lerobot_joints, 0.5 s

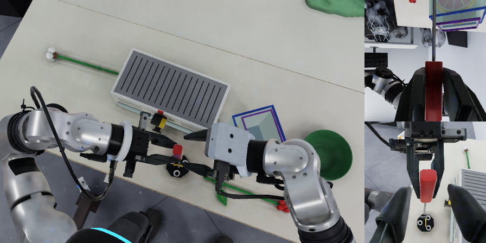R joints -88 -62 39 -6 66 38 69, 230 7 276, -25 87 -43, 96 29 1, 39. L joints -67 69 -8 -33 76 -74 4, 222 28 240, 27 -83 -49, 95 31 1, 17. Camera 135 -28 827, 24 11 -96, 44 -90 0
{"right_j1.pos": -88.0, "right_j2.pos": -62.3, "right_j3.pos": 38.6, "right_j4.pos": -5.9, "right_j5.pos": 66.2, "right_j6.pos": 38.4, "right_j7.pos": 69.1, "right_grip.pos": 48, "left_j1.pos": -67.1, "left_j2.pos": 69.1, "left_j3.pos": -8.2, "left_j4.pos": -33.4, "left_j5.pos": 75.6, "left_j6.pos": -73.7, "left_j7.pos": 4.3, "left_grip.pos": 20}

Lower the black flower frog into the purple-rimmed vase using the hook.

{"right_j1.pos": -87.8, "right_j2.pos": -59.8, "right_j3.pos": 39.2, "right_j4.pos": -7.8, "right_j5.pos": 66.9, "right_j6.pos": 39.6, "right_j7.pos": 65.4, "right_grip.pos": 49, "left_j1.pos": -67.1, "left_j2.pos": 69.1, "left_j3.pos": -8.2, "left_j4.pos": -33.4, "left_j5.pos": 75.6, "left_j6.pos": -73.7, "left_j7.pos": 4.3, "left_grip.pos": 4}
